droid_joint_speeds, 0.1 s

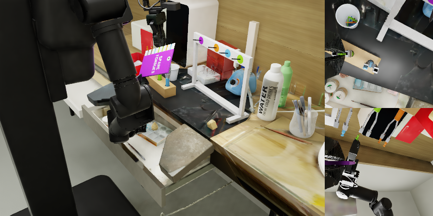R joints -8 -26 85 -74 72 65 -73, 262 -10 150, 54 62 57, -79 13 60, 7. L joints -99 32 -89 -101 94 82 0, 424 71 220, 6 -16 -98, -94 -35 0, 4. Camera -380 -1075 737, 49 70 -52, 81 -58 -1

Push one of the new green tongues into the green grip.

[0.00, 0.00, 0.00, 0.00, 0.00, 0.00, 0.00, 1.00, 0.04, 0.01, -0.03, -0.01, -0.05, -0.05, 0.00, 1.00]
